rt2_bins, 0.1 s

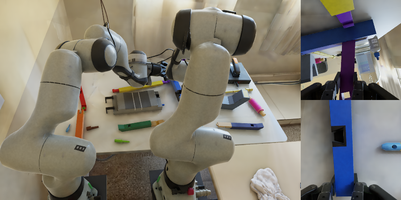R 451 -354 19, -2 3 -100, 8 -100 -3, 31. L 627 -326 103, 14 -95 -28, 98 8 21, 26. Camera -317 -1 922, 66 -13 -74, -12 -99 7

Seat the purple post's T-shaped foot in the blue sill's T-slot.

0 129 128 128 127 128 128 255 128 128 128 128 128 129 255
